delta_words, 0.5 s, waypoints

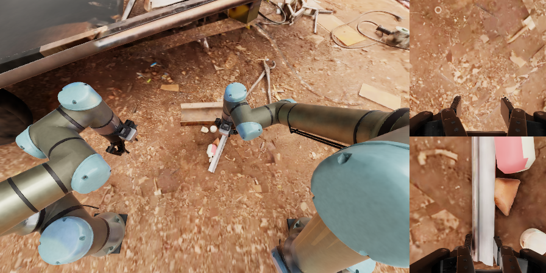R 109 744 385, 1 100 2, -92 0 40, 31. L -309 616 261, 0 100 0, -35 0 -93, 56. Camera 759, 0 90 44, 100 0 0

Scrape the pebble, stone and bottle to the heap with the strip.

R left 6 up 2 near 17 cw 26 close 31 L right 0 tipaway 0 open 1
